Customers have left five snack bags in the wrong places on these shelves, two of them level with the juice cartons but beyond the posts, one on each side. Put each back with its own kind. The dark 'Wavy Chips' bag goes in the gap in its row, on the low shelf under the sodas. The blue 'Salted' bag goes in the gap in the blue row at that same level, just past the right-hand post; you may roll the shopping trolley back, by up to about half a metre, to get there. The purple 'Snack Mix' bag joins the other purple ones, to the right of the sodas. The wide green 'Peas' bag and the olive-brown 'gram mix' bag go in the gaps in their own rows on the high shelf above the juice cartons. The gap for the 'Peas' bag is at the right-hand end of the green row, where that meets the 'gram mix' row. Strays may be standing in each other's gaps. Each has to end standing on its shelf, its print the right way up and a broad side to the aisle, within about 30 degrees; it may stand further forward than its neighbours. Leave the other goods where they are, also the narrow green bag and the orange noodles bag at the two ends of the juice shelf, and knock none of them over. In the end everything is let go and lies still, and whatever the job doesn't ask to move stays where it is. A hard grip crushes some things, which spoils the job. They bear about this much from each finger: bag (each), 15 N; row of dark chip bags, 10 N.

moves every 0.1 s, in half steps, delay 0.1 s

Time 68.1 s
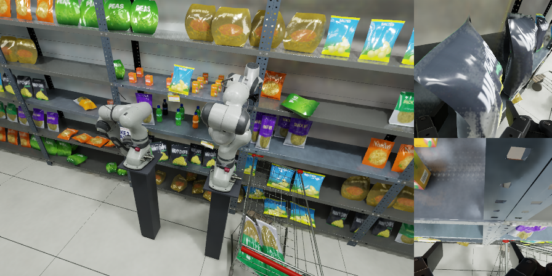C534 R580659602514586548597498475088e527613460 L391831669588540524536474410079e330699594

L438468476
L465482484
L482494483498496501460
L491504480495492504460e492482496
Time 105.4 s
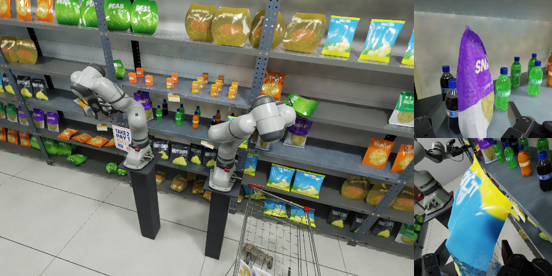C534 R575704574416548525548544576070e578615467 L346714672573514567568499426083e335614554

R582624480
R579626483499502498500
R577628485
R574630488502506499500e578594502
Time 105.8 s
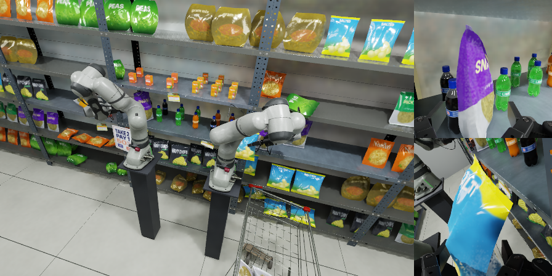C534 R592729570417549526549543575070e594622474 L346714672573514567568499426083e335614554

R572630489502508499500e569604499
R571632492504510499500
R570632490502510499500
R570632494502514499500
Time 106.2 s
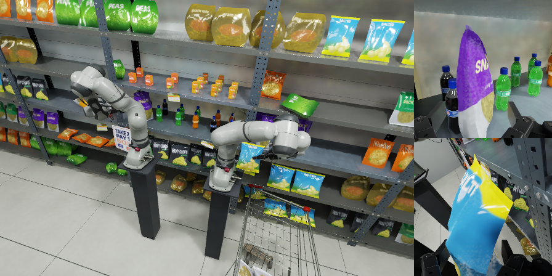C534 R605756568419549533555541573070e607642473 L346714672573514567568499426083e335614554

R566632497502516499500
R566634495504522499500e518618498
R566634495504524499500e510622499
R566634497506528500500
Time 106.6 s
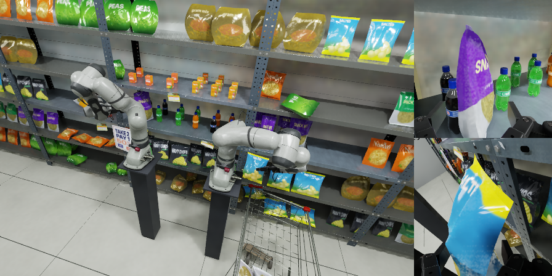C534 R619783568425548545565540565070e613664475 L346714672573514567568499426083e335614554

R566632497506530500500
R564618502506532500500
R558606502504530499500
R545578508504524499500e504552532
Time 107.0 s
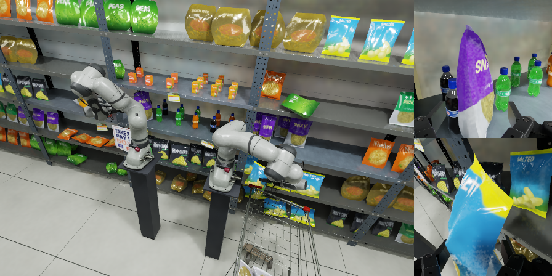C534 R631808568438545564578537550070e612686476 L346714672573514567568499426083e335614554

R536560513504520499500e511534539
R526540542500510500500
R520530563500506500500
R513522591
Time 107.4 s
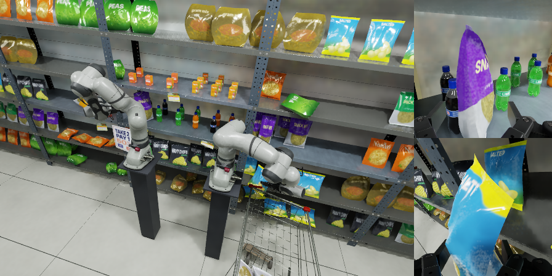C534 R637819574446544572584536541070e613695483 L346714672573514567568499426083e335614554

R514520601e527514584
R513524586e534502598
R515532565
R512528530
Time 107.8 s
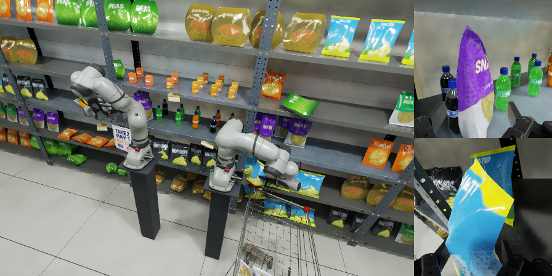C534 R639823594447543573584536540070e617699498 L346714672573514567568499426083e335614554

R508522510
R507518502
R506514506
R505516509
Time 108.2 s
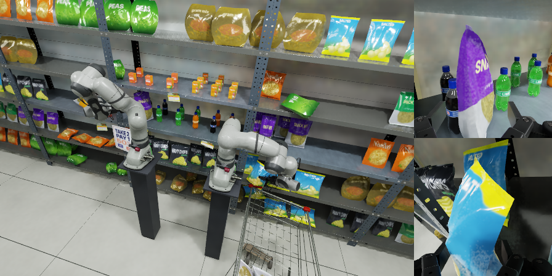C534 R640827597447543573584536540070e618700508 L346714672573514567568499426083e335614554

R506516504
R506510500
R504504501
R503500497
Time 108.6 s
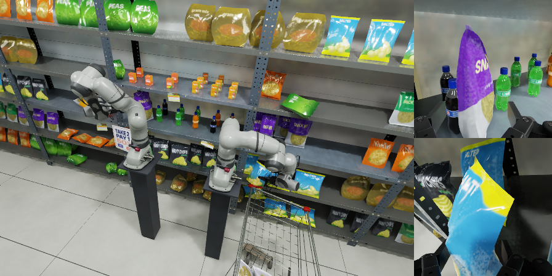C534 R640830599447543573584536540070e619701514 L346714672573514567568499426083e335614554

R503500495
R503500497
hold
hold
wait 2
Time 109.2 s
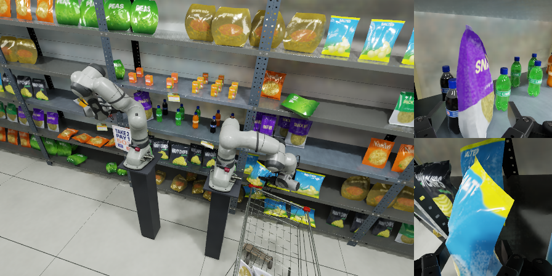C534 R640830598447544573584536540070e619701514 L346714672573514567568499426083e335614554

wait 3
R501502502
R502506506
R502506506500500500510
R501504504499500498510
R500500500499500498508
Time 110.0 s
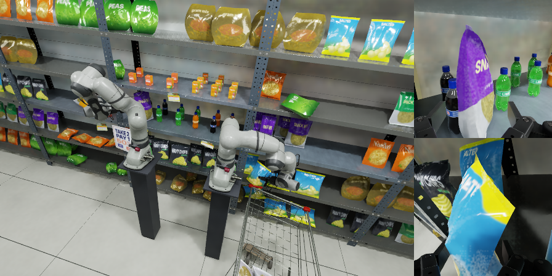C534 R641830599447544572584536540076e619701516 L346714672573514567568499426083e335614554

hold
hold
hold
hold
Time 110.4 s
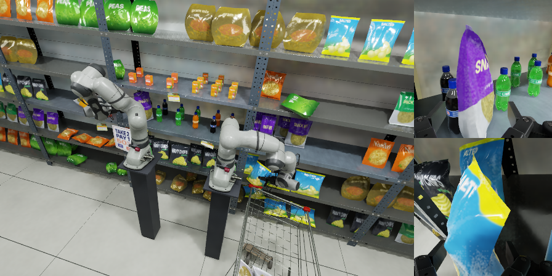C534 R641830599447544572584535540080e619700516 L346714672573514567568499426083e335614554

hold
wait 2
R511490484
R524482469
R534470451
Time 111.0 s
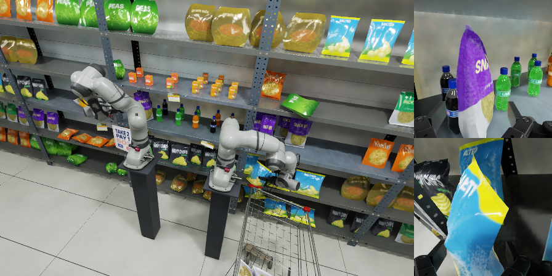C534 R642830597448545573585535540080e619699515 L346714672573514567568499426083e335614554

R533468445
R519482467
R505494477497502499500
R499506477496504495500
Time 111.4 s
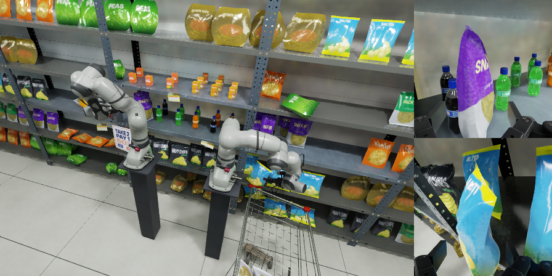C534 R648824588448544573585535540080e620695509 L346714672573514567568499426083e335614554

R488520462491512484460e502466441
R476530453491520478460e497462421
R459540459489524474460
R460542462488522477460
